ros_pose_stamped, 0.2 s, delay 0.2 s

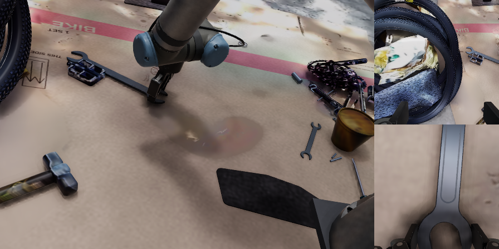R 655 -81 23, 6 15 -99, 94 -35 0, 66. L 368 441 749, 48 -1 -88, -1 -100 0, 87. Camera -237 -61 708, 75 -11 -66, 3 -98 20
right_pose: {position: {x: 0.6555, y: -0.0811, z: 0.0229}, orientation: {x: -0.819, y: -0.568, z: -0.066, w: 0.047}}
right_gripper: {position: 0.0661}
left_pose: {position: {x: 0.3680, y: 0.4406, z: 0.7486}, orientation: {x: 0.969, y: -0.006, z: 0.245, w: 0.002}}
left_gripper: {position: 0.0874}

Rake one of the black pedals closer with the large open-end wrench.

right_pose: {position: {x: 0.6570, y: -0.1094, z: 0.0235}, orientation: {x: -0.845, y: -0.529, z: -0.068, w: 0.045}}
right_gripper: {position: 0.0256}
